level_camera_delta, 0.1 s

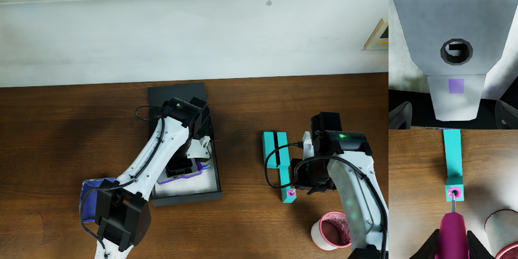R 263 791 262, -4 100 3, 99 4 -12, 22. L -80 844 335, -24 97 -9, 31 -2 -95, 67. Camera 941, -1 88 47, 100 1 0

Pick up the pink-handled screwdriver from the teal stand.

R501501497501501500485 L500500500500500500499
